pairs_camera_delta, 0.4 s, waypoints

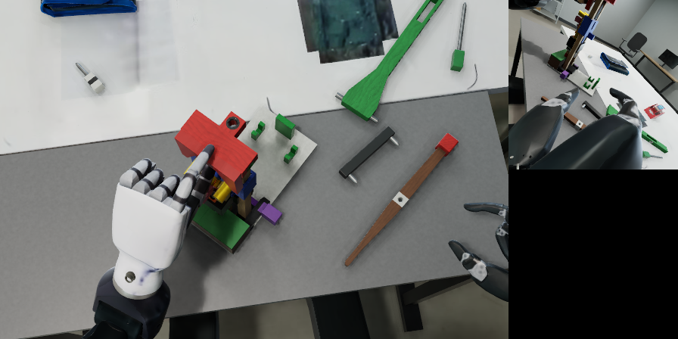R 256 71 856, -89 -36 28, 28 -92 -29, 42, tips 20 87 174, 22 147 191, 2 93 123, -16 98 125, -34 101 121. L -48 -13 761, 61 -77 21, 0 -27 -96, 34, tips 11 90 170, 14 143 182, 20 94 118, 37 92 111, 53 94 119. Camera 1018, 0 -27 -96

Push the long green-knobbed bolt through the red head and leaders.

R: position x=-12 y=-10 z=+21 rotation rx=+8.6 ry=+11.9 rz=-5.7 grip=-16 thumb thumb_x=+0 thumb_y=+4 thumb_z=-1 index index_x=-1 index_y=-9 index_z=-1 ring ring_x=+0 ring_y=+0 ring_z=+0 | L: position x=-34 y=+22 z=+16 rotation rx=-6.0 ry=+2.7 rz=-0.2 grip=+6 thumb thumb_x=+0 thumb_y=+0 thumb_z=+0
